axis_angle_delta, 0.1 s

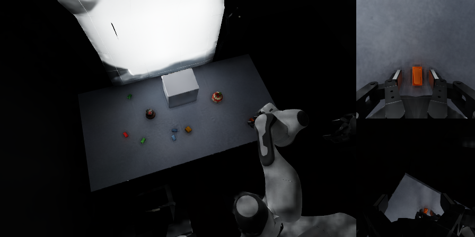R 338 -555 261, 14 9 -99, -53 85 0, 85. L 521 -370 22, 32 12 -94, 36 -93 0, 45. Camera 356 166 1009, 30 -9 -95, -29 -96 0

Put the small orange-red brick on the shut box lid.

right position: 0.0 0.0 0.0; rotation: 0.03 0.05 1.00 0.1
left position: 0.0 0.1 0.1; rotation: 0.69 0.29 -0.66 0.3
